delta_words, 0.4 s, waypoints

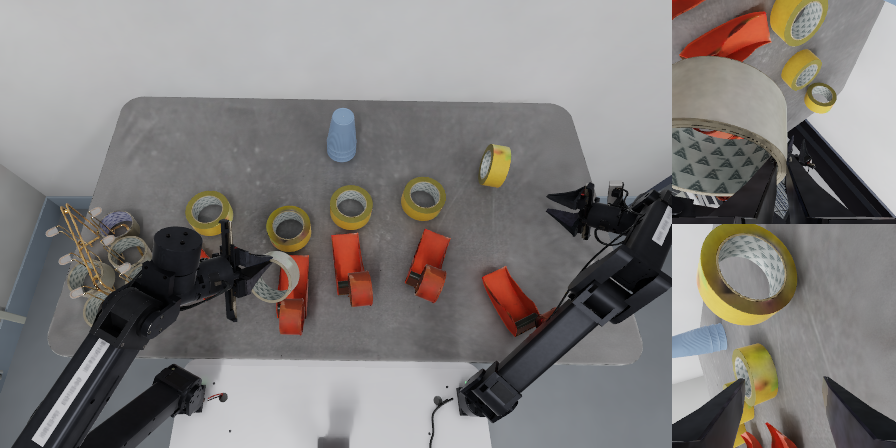R 531 797 425, -65 52 56, 37 85 -37, 45. L -115 641 225, 67 58 45, 0 -61 79, 5. Camera 907, 1 91 42, 100 -1 0

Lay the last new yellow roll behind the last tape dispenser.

R left 24 up 3 away 119 tipnear 7 cw 15 tipleft 23 close 1 L left 121 up 10 away 30 tipnear 9 ccw 26 tipright 2 close 5
